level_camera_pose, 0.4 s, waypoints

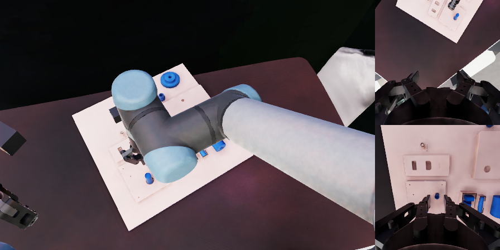R -90 690 289, 0 100 -1, 85 0 52, 32. L -280 464 112, 0 100 -3, 87 -2 -49, 85. Camera 753, 0 88 48, 100 0 0
R478673322500600499585500552032 L430616278500600497587498451085

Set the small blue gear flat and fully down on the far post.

R478673357500600500585500552032
